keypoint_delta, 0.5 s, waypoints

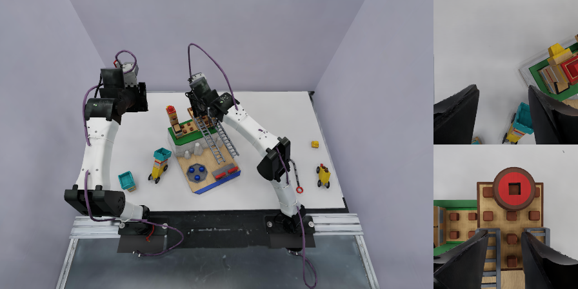R -62 717 608, -33 62 71, 90 -1 43, 34. L -289 621 552, 1 60 80, 100 0 -1, 56. Camera 950, 1 86 51, 100 -1 0

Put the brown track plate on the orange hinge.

R506495509498498498489499497 L500500500496500500505500500
